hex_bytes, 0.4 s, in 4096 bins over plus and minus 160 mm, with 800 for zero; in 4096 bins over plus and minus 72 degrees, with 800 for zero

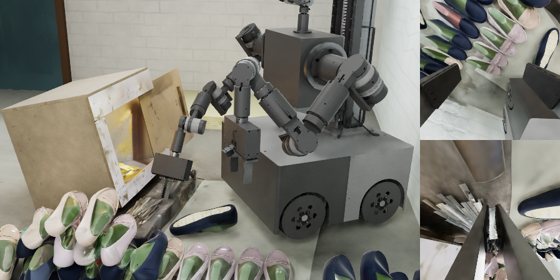R -181 875 1754, -23 88 -41, 87 -1 -50, 7. L 90 585 1317, 0 100 -2, -36 2 93, 86. Camera 909, 0 34 94, 100 0 0

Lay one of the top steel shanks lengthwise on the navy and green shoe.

6C08FB4B57FF807802FFF800800800800800800000
